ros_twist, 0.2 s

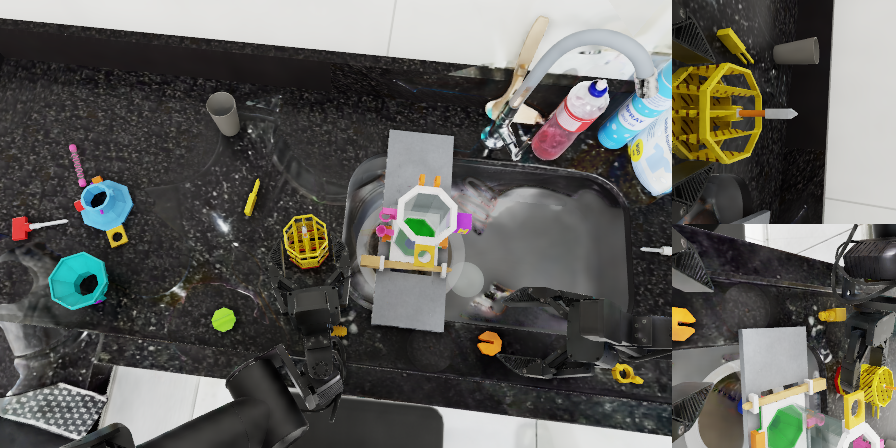R 274 -202 85, 5 68 -73, 100 -7 1, 79. L 399 129 44, 93 24 -28, 25 -97 0, 85. Camera 160 48 884, 31 4 -95, 12 -99 0

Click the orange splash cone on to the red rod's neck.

right_twist: {linear: {x: -0.022, y: -0.052, z: -0.051}, angular: {x: 0.04, y: -0.01, z: -0.06}}
right_gripper: {position: 0.079}
left_twist: {linear: {x: 0.000, y: 0.000, z: 0.000}, angular: {x: 0.00, y: 0.00, z: 0.00}}
left_gripper: {position: 0.086}
